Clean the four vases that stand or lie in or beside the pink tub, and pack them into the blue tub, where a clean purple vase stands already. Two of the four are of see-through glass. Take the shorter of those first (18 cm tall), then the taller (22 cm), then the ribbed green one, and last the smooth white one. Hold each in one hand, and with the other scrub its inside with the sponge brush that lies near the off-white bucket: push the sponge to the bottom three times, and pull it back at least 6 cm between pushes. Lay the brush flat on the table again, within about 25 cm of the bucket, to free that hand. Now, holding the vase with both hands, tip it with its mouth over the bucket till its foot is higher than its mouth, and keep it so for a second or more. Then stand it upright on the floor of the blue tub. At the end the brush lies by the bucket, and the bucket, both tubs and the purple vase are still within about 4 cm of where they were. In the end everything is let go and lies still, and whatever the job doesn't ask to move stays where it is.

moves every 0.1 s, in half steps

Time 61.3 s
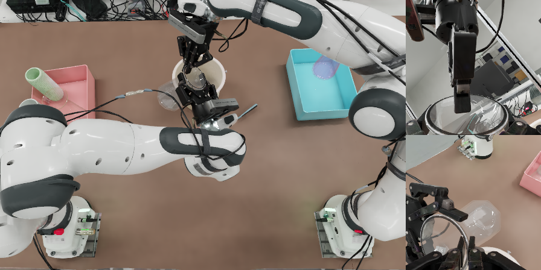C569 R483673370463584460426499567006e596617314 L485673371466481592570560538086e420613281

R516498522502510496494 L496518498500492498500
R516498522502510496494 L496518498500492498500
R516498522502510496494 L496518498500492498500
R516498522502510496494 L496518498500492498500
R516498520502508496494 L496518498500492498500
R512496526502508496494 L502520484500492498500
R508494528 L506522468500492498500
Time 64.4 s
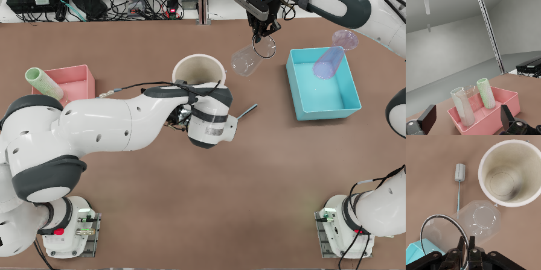C569 R541671399491599486436505577006e610605306 L436686353406504535534531589086e419615287

R616508476496498486494 L388530508514468488500
R616508476496498486494 L388532512514468488500
R614508474496498486494 L392534512514470488500
R616508474496498486494 L394536512514468488500
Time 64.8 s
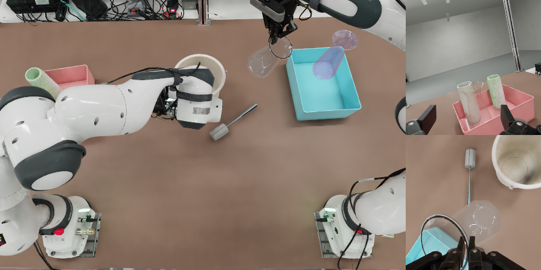C569 R557674399497599484438511578006e614602303 L420691358402507518519523596086e416615293

R616510472494496486494 L396536512514468490500
R614510470494496486494 L398536512514468490500
R614512468492496486494 L402540514516466492500
R614512468492498486494 L404544514516464492500
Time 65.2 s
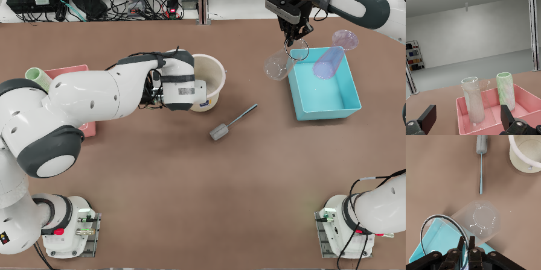C569 R572677398504598481439517578006e616601302 L407695362401511502504516599086e413615298

R610512468492498486494 L412546514514464494500
R612514466490498484494 L418550516514464496500
R612514464488498484494 L424552518514462498500
R608514464488496484494 L432552520514462500500
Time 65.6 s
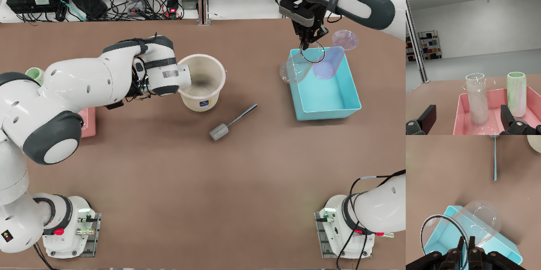C569 R586680397511597477442525578006e618600301 L394700366402514486487510599086e410617304

R608516464486496484494 L438552524512462500500
R608520462484496484494 L442552526512460502500
R604520462484498484494 L446552526512460502500
R594522466486498486494 L448550524510462502500
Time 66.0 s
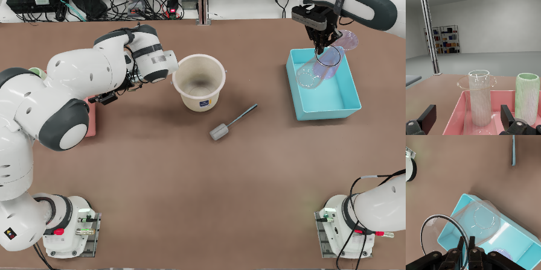C569 R600684395518594471445534576006e620600302 L384706371406515470470505595086e409622312

R580522470486496488494 L454546520508466504500
R566522472488496490494 L462540514506470504500e508556542
R556518474488496492494 L470534508506474506500e510550534
R548516476490496494494 L478528506504478506500
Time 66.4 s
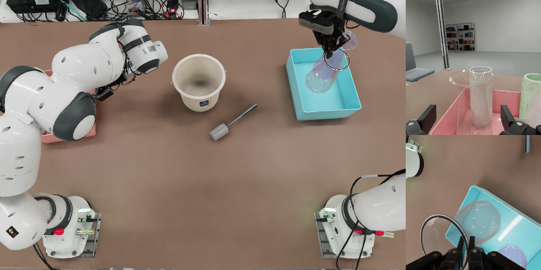C569 R607687393522592468447539575006e621600302 L377711375410515458458502591086e408628318

R536510480492496496494 L490520502502486504500
R532508480492496496494 L492518496502488504500
R528508482494494496494 L490514492500490502500
R528510482494494496494 L486514490500488502500
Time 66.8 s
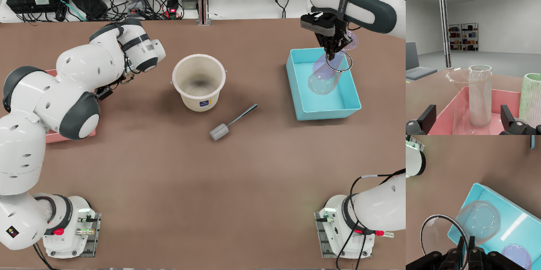C569 R610689393524591466448541575006e621600303 L375713376412515456455501590086e409631320

R528512482494494498494 L482514490500488502500
R528514484494496498494 L480516490500488502500e506518508
R528514486494496498494 L482516490500488502500e508518506
R524510488496496498494 L488516492500492502500
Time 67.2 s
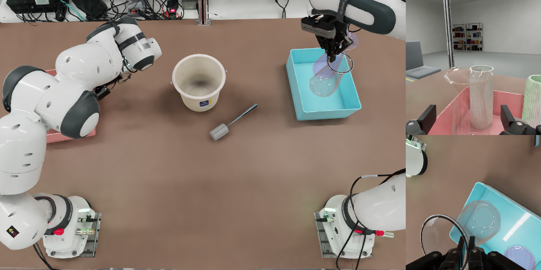C569 R611690392524591465448543574006e621600303 L372713375413515452452500588086e408631320

R522508490496494498494 L496512494
R518504490496494500494 L502512494
R518502490496494500494 L504510494
R518502490 L502510494
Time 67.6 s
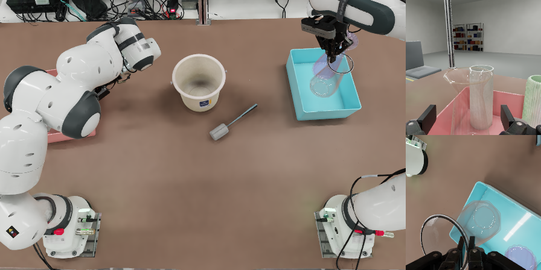C569 R611691392525590465448543574006e621601303 L372714375413515452452500588086e408632321

R518502490 L502510494
R518502490 L500510494
R518502490 L500510494
R516500490 L500510494
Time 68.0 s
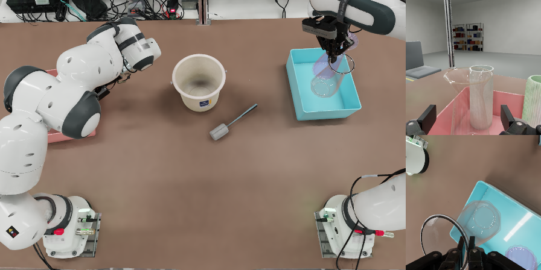C569 R612691392525590464447543573006e621601303 L372714375413515452452500588086e409632320

R510500492 L500510494
R504498492 L500510494
R500496494 L500508496
R500496494 L500506498
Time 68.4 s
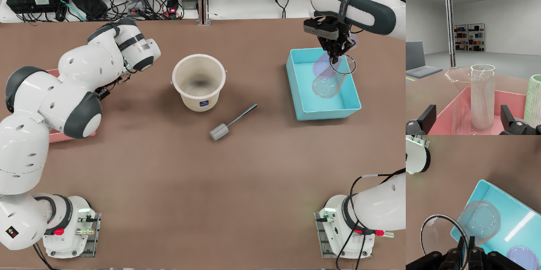C569 R614692391525590464447544572006e622601303 L372714375414515451451500587086e409633321

R500496494
R500496494
R500496494
R500496494
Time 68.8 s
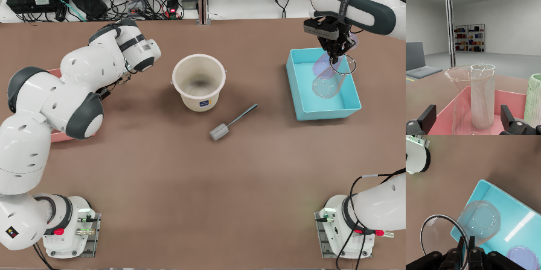C569 R614692391525590464447544572006e622601303 L372715375414514451451500587086e410633321

R500496494
R498494494
R498494496
R498494496
R498494496
R498494496
R494506498502500500494
R490516500
R486544504504502500494
R484572508504504500494
R486594508504506500494
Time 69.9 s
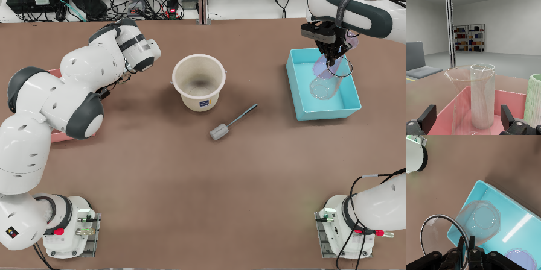C569 R612697391525590465445543572006e621601304 L372715375414514451451500587086e410633321

R490606506502506500494
R492600508502506498494
R494590508502506498494
R494576510502506498494
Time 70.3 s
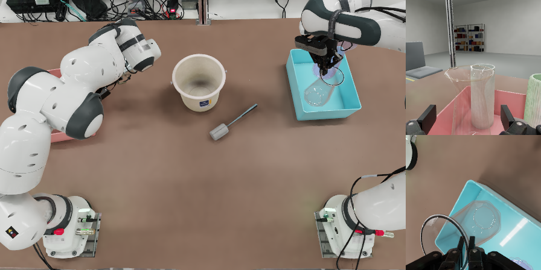C569 R612709391525590465445543572006e621602306 L372715375414514451451500587086e410633321

R494562510502506498494
R496552508502506498494
R496544508502506498494
R496532508502506498494
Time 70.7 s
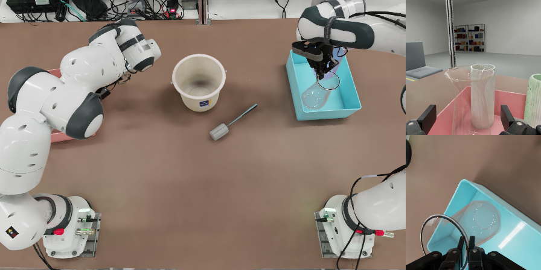C569 R611717391525590465445543572006e621604309 L372715375414514451451500587086e410633321

R498528508502508498494
R498528510502508498494
R498530510504508498494
R498532510504506498494
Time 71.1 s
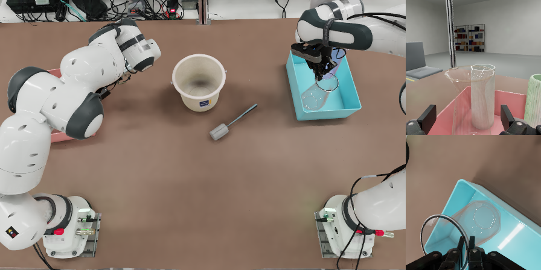C569 R611719391524590465445543572006e621605310 L372715375414514451451500587086e410633321

R498534508502506498494
R500528508502506498494
R500522508502508498494
R500516508502508498494
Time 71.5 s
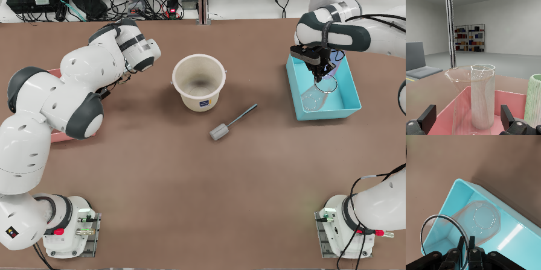C569 R611721391525590465445543572006e621605310 L372715375414514451450500587086e410633321

R500514508502508498494
R500512508502508498494
R500512508502508498494
R500512508502506498494
R498512508502506498494
R500512508502506498494
R498512508502506498494
R498512508502506498494
R498512508502506498494
R498512508502506498494
R498512508502506498494
R500512508502506498494
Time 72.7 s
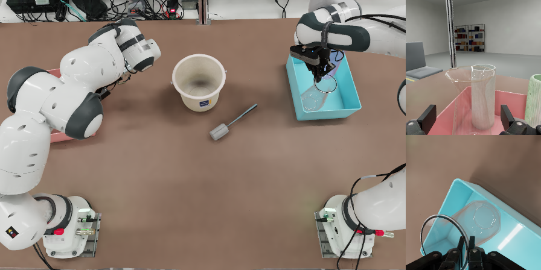C569 R611722391524591465446543573006e621605310 L372715375414514451450500587086e409633321

R500510506
R500506506
R500502504
R500502504
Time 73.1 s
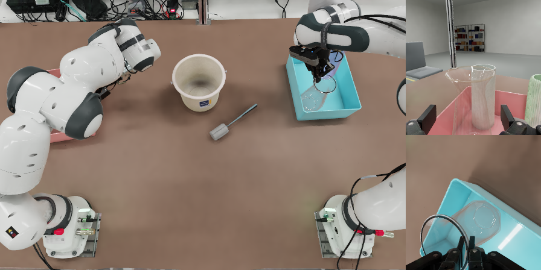C569 R611723391524591465447543573006e621606311 L372715375414514451450500587086e409633321

R500502506500502500520
R500500506500502500520
R500500506500502500520
R500500504500502500510
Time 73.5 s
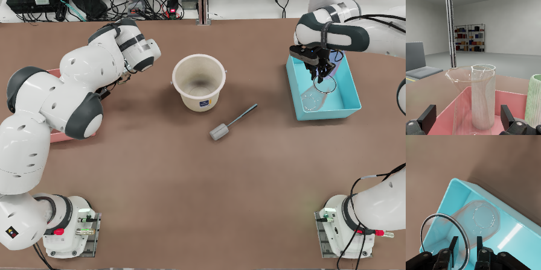C569 R611722392524591466447542574026e621606311 L372715375414514451450501587086e409633321

R496490506 L498502498
R494480510 L496502498
R484454518 L492502494
R474432522498502502500 L488502494
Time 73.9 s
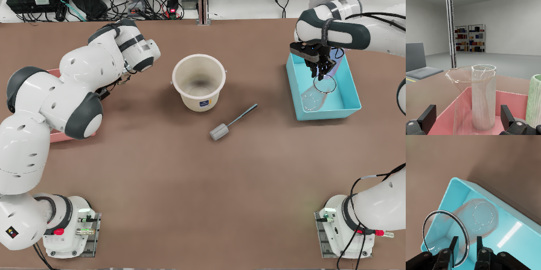C569 R611719394524591466447542574026e620606311 L371715374414514451450501587086e409633321

R472434520 L488502494e506494490
R446448508496504518500 L482504492e506490488
R422464494496506534500 L476504490
R428480486494506534500 L480502492
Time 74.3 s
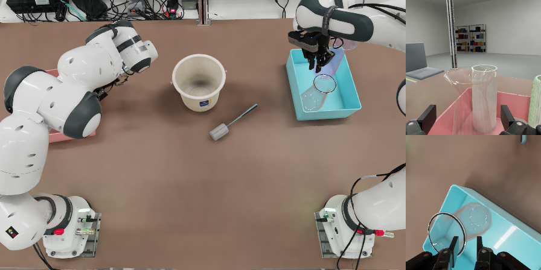C569 R604711396519592466446538575026e620605311 L369715373415514450450501586086e409632320

R424494476494506540500 L478502488
R416506472494506544500 L474502486
R420510472494506542500 L476500488
R418524470496506542500 L472500486
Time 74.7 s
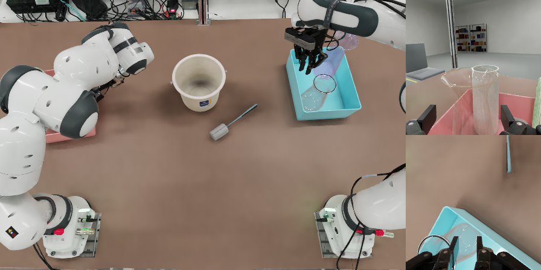C569 R594711394502593463443531576026e621605310 L365716370415514449449503586086e408630319

R414532466496506544500 L468500484506502502500
R414536466496506542500 L468500486506504504500e510484478
R416542466496506542522 L464502486506504504500e510484478
R414548468494506542522 L464502484506504504500
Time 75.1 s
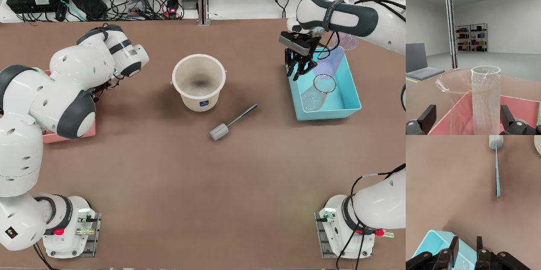C569 R582717390485591462440523577032e622605311 L360717368415514449449502586086e407627318

R416550470494508542522 L468502484504504502500
R418558474494508542510 L472500484504504502500
R418566478494508544500 L472498488506504502500
R424566482494508542500 L474496490506504502500
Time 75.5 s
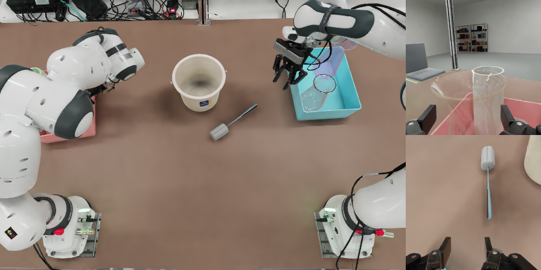C569 R571724386469586460439515578048e622607312 L356718364415514448448503586086e406626317

R424570482492510544500 L474496494506504502500
R424572484492510546500 L476496496506506504500e514490480
R432566488492510542500 L478494500506506504500e516494480
R438570488494510538500 L482494502506506504500
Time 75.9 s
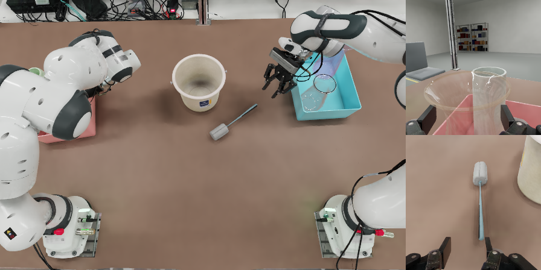C569 R563733383455578457439508579048e623610317 L353718363416514448448503585086e406624316

R440576488496510534500 L488494502504506504500
R438580488496508530500 L490496502504504502500
R452560492496508524500 L492494506504504502500
R458558492498506516500 L494494508504504502500
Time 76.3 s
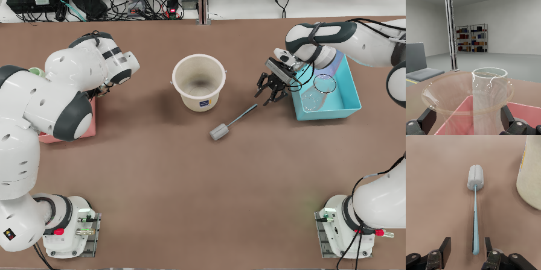C569 R556744379445571456440503580048e624616324 L352719362415514449449502586086e407624315

R464554496500506512500 L496492510506504502500
R466550498500506510500 L498492510506504502500
R468548498500508510500 L498492510506504502500e520500484
R472544500500508510500 L498492510504504502500e522502482
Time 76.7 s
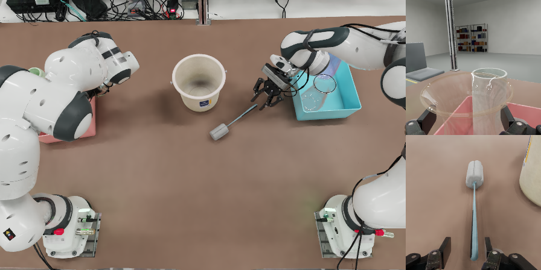C569 R553751378444570456440502580048e624620327 L351718362415514449448502586086e407624315

R476534502502506508500 L500494508504504502500
R478528502502506508500 L502496508
R478524504502506508500 L502498510
R478524502500506506500 L500498512
